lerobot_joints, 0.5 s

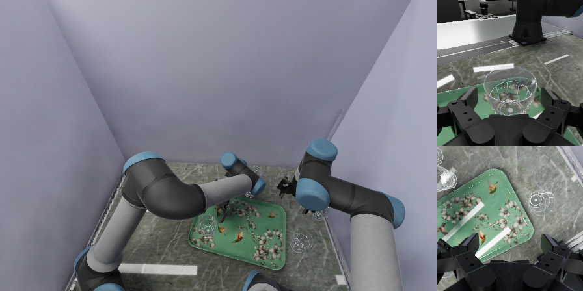R joints -203 -116 117 -89 -90 18, 327 -298 301, -3 1 -100, -65 -76 1, 85. L joints -228 -48 78 -56 -107 -188, 352 13 101, -80 44 -42, 48 88 0, 85. Camera -56 -27 980, 71 2 -71, 5 -100 1
{"right_j1.pos": -203.2, "right_j2.pos": -116.1, "right_j3.pos": 117.0, "right_j4.pos": -89.3, "right_j5.pos": -89.9, "right_j6.pos": 17.8, "right_grip.pos": 100, "left_j1.pos": -227.5, "left_j2.pos": -48.4, "left_j3.pos": 78.3, "left_j4.pos": -55.8, "left_j5.pos": -107.0, "left_j6.pos": -187.8, "left_grip.pos": 100}

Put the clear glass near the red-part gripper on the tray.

{"right_j1.pos": -203.2, "right_j2.pos": -116.1, "right_j3.pos": 117.0, "right_j4.pos": -89.3, "right_j5.pos": -89.9, "right_j6.pos": 17.8, "right_grip.pos": 100, "left_j1.pos": -227.2, "left_j2.pos": -49.3, "left_j3.pos": 74.6, "left_j4.pos": -51.6, "left_j5.pos": -106.8, "left_j6.pos": -187.6, "left_grip.pos": 100}
